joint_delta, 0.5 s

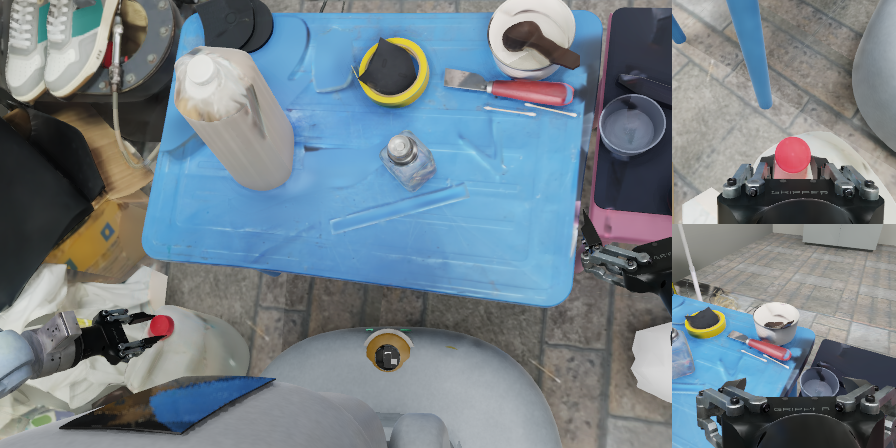R joints -31 -25 -64 136 65 25 19, 302 -341 626, 79 19 -58, 25 -97 4, 103. L joints 78 -16 15 -85 -24 -3 17, 177 410 283, 20 -33 -92, -87 -49 -1, 38. Camera 143 -212 1333, 19 26 -95, 1 -96 -26

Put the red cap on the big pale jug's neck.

R500500500500500500500501 L419485523542679420620486
